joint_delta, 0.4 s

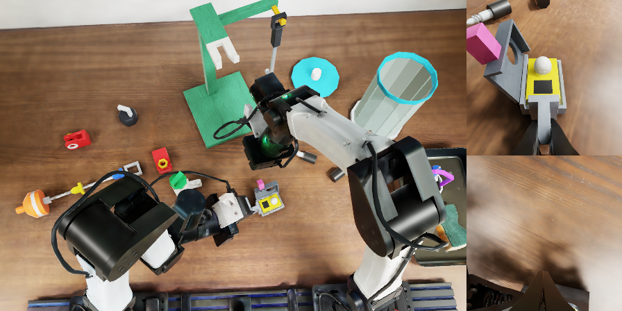R joints 25 108 73 -53 -18 8, 294 -48 71, -10 30 -95, 31 -90 -32, 0. L joints -42 110 12 68 25 15, 198 -25 27, 30 -83 -47, -94 -35 1, 9. Camera -1 5 890, 36 0 -93, -4 -100 -1

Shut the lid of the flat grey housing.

R504435388535486493500 L500500500500500500491
